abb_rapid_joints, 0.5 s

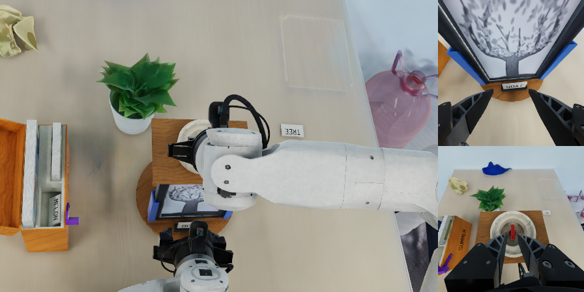R joints 28 -70 -19 -105 167 1 -75, 461 3 282, 55 -4 -83, -6 -100 1, 19. L joints 60 -60 -16 -120 -82 18 83, 375 10 73, 70 -8 -71, -11 -99 1, 69. Camera 11 193 1170, 45 -21 -87, -9 -98 19
T_ROB_R: MoveAbsJ [27.9,-69.6,-18.6,-104.7,167.5,0.5,-74.9], vmax, fine, tool0;
T_ROB_R: g_MoveTo 19.1;
T_ROB_L: MoveAbsJ [59.8,-59.5,-16.4,-119.9,-81.6,18.2,82.6], vmax, fine, tool0;
T_ROB_L: g_MoveTo 68.7;

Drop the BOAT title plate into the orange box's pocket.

T_ROB_R: g_MoveTo 20.2;
T_ROB_L: MoveAbsJ [62.3,-66.4,-18.6,-115.9,-78.8,18.1,88.4], vmax, fine, tool0;
T_ROB_L: g_MoveTo 69.1;
